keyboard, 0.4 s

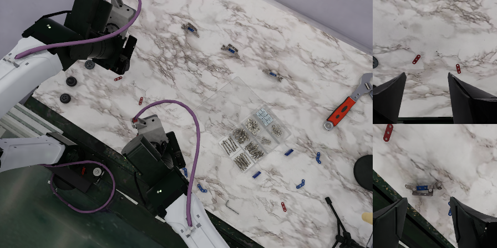R -71 698 34, -16 87 46, 94 -1 34, 58. L -196 645 304, 23 89 40, 86 0 -50, 57. Camera 770, -1 98 19, 100 1 0

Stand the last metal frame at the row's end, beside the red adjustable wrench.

-
